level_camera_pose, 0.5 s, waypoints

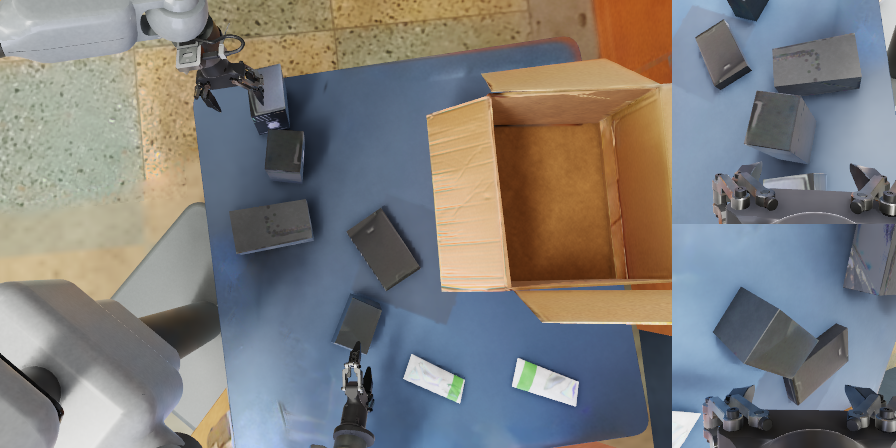R 67 1283 -188, 17 67 72, -28 -67 69, 89. L -178 1156 313, 22 92 -32, -97 20 -10, 89. Camera 1438, 1 100 7, 100 -1 0
R517821203517567572472433569089 L455789328522592468403520490089

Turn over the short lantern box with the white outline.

R511829201519570569425465557089 L455789328522592469403520490089
